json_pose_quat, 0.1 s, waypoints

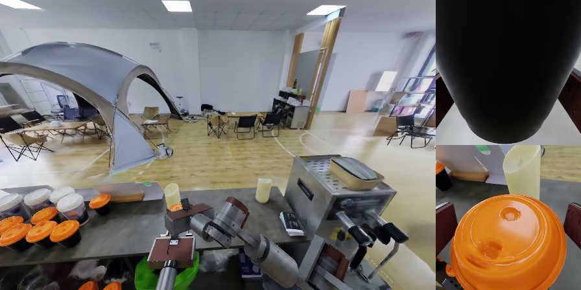R 478 160 172, 69 55 -48, 51 -83 -22, 80. L 475 165 84, 100 3 -6, 3 -100 -1, 66. Base. Camera 49 1 678, 90 0 -44, 0 -100 0
{"right": {"position": [0.478, 0.160, 0.172], "rotation": [0.227, -0.841, -0.182, -0.457], "gripper": 0.080}, "left": {"position": [0.475, 0.165, 0.084], "rotation": [0.014, -0.730, -0.009, -0.684], "gripper": 0.066}, "base": [0.000, 0.000, 0.000]}

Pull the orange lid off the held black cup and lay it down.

{"right": {"position": [0.479, 0.157, 0.178], "rotation": [0.238, -0.841, -0.174, -0.454], "gripper": 0.068}, "left": {"position": [0.475, 0.166, 0.083], "rotation": [0.013, -0.731, -0.009, -0.682], "gripper": 0.064}}
